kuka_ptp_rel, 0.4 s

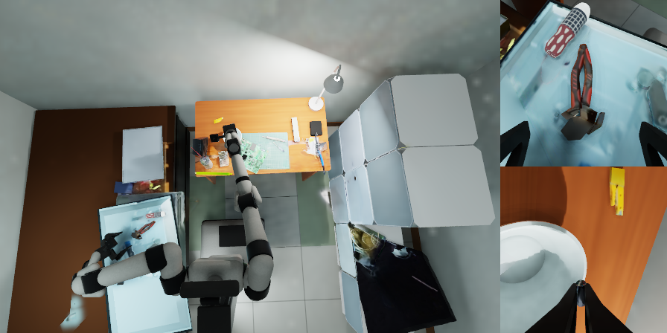R joints -47 -17 -4 -27 -83 2 -42, 688 -36 91, 52 10 -85, 83 17 53, 6. L joints -21 100 -91 -64 67 -73 -53, 122 502 114, 44 -58 -69, -80 -60 -1, 82. Camera 212 -131 1465, 19 -1 -98, -4 -100 0

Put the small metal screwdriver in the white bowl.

R: PTP_REL {A1 3.85, A2 0.05, A3 -0.27, A4 -1.43, A5 -1.53, A6 -0.17, A7 2.07}
R: GRIP(0.0)
L: GRIP(82.1)
